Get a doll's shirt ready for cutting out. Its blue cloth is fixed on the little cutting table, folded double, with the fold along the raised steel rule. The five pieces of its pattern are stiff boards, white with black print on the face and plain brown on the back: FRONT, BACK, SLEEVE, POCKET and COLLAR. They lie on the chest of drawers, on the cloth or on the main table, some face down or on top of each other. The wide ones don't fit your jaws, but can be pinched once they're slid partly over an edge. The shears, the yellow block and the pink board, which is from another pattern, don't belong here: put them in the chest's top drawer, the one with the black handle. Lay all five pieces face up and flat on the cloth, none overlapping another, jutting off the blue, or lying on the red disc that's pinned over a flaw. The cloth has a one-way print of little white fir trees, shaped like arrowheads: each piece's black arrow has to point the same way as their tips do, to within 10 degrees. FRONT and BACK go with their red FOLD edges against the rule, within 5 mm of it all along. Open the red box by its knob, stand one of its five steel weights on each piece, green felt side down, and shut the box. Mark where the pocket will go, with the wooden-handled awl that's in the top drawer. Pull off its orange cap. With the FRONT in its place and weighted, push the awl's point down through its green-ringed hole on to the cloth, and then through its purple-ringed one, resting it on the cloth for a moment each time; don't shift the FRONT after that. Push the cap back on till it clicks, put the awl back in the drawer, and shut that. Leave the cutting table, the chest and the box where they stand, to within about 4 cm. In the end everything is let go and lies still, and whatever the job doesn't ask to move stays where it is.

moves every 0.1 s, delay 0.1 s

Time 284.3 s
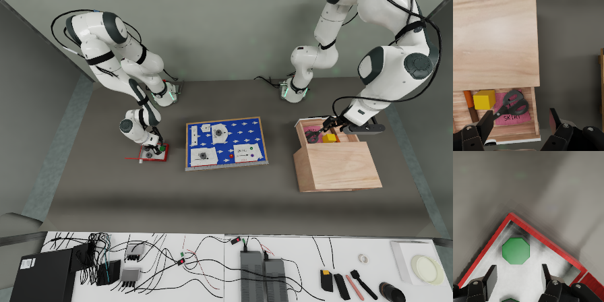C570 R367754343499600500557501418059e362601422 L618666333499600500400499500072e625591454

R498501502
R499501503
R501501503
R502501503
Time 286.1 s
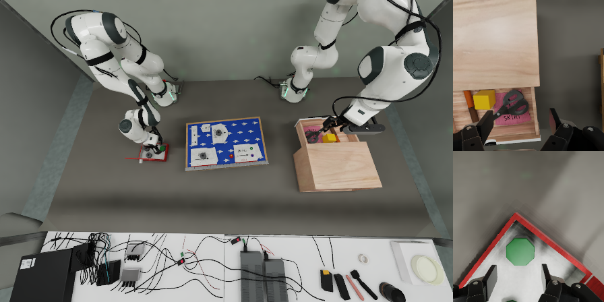C570 R366755344500600501559501420059e361601421 L618666333499600500400499500072e625591454

R503512499
R505511500
R508510502
R509508503
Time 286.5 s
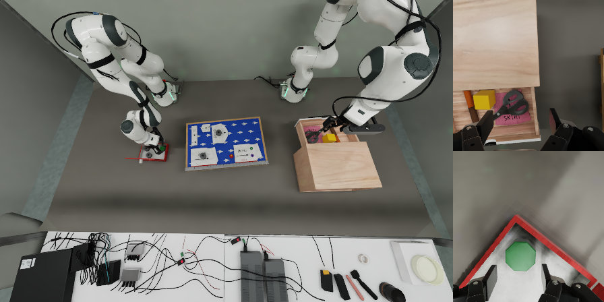C570 R367757345500600501560501420059e361602420 L618666333499600500400499500072e625591454

R510507503
R508505501
R506504500
R505503500
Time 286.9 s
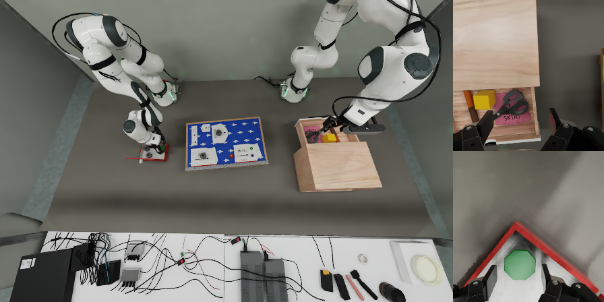C570 R369759346501600501561500420059e361603419 L618666333499600500400499500072e625591454

R505503500
R505503500
R505503500
R504503500
R502502500
hold
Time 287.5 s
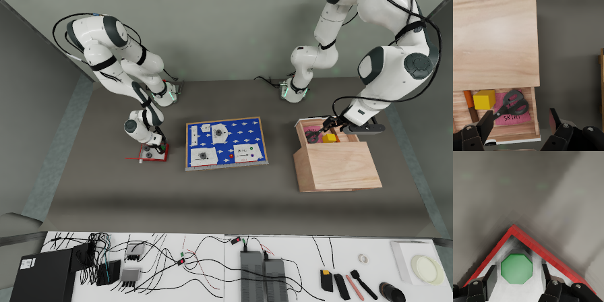C570 R370759346501600500560499420059e362603419 L618666333499600500400499500072e625591454

R497500500
R497500500
R497500500
R497500500
